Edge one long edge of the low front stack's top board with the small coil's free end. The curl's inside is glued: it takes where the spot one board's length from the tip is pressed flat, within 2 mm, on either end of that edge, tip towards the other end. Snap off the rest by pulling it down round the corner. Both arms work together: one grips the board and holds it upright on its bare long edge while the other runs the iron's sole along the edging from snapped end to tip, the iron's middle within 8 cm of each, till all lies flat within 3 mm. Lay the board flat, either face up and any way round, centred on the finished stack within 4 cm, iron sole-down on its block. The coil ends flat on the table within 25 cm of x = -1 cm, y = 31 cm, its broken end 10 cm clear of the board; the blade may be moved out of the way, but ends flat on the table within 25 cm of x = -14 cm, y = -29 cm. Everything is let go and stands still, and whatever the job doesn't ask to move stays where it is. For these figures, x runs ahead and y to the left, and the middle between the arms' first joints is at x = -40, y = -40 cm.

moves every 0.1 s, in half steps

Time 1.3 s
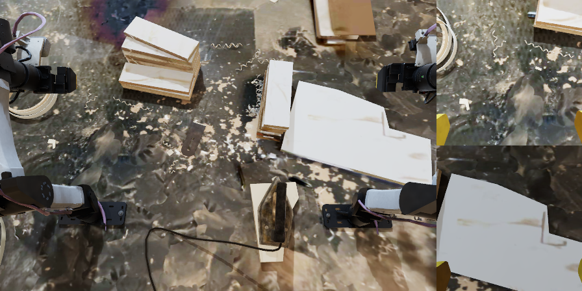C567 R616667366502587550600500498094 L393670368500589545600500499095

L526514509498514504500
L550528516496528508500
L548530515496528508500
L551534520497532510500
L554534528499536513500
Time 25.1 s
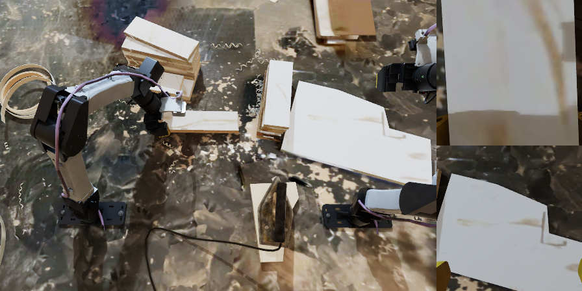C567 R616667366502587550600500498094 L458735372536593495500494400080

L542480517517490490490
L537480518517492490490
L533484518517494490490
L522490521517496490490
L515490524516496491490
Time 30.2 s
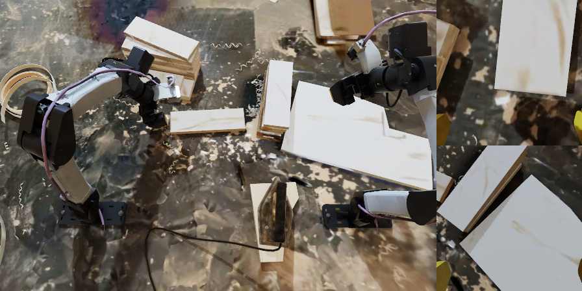C567 R584674369469584545586505551094 L454724379538592509521501402094

R427522511506462508500 L430468518496468505500
R423526513507462510500 L426468523498466504500
R422528514508460511500 L424468527498464504500
R427530511507462510500 L431468527500468503500
R422530511507460510500 L428466534501466504500
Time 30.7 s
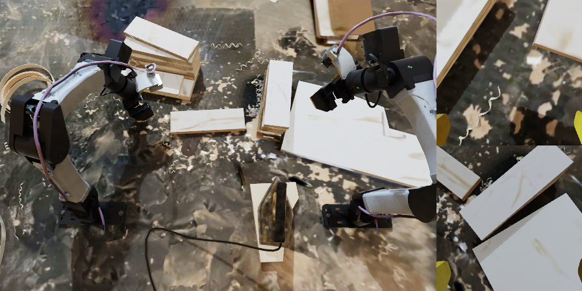C567 R570680371457582538572506569094 L439722385533593515543499410094

R418532512508460511500 L428466537501466504500
R423532508508462511500 L434470535501468504500
R420538508508460511500 L429476538500466503500
R419538511509460513500 L426486538495464503500
R421536510509460513500 L429492535495466503500
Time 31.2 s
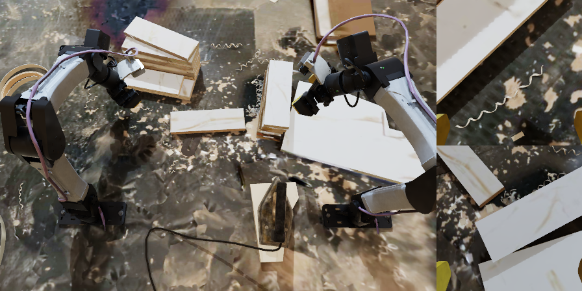C567 R557688372446579530555507583094 L426717393527593523562501422094

R420540508509460513500 L427500539493466505500
R419542506509458513500 L427504539493464505500
R420542505508460514500 L431502541492466503500
R420546505508460514500 L428504544495464503500
R419548504509460516500 L428504547495464503500
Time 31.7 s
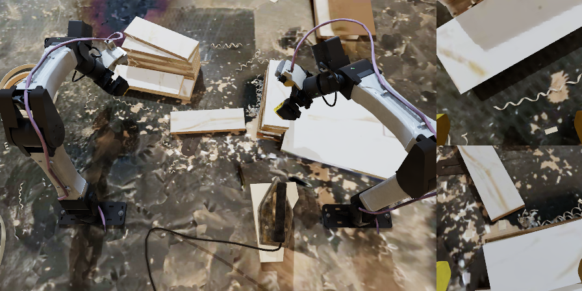C567 R544698374436575519535506594094 L412718402520594527578501438094

R421546502509460516500 L429506545494466502500
R420548501507460517500 L427508549494466502500
R420550501507460517500 L427510549494464502500
R427546501506462515500 L434510542492468503500
R426546499507462517500 L439510541494468502500
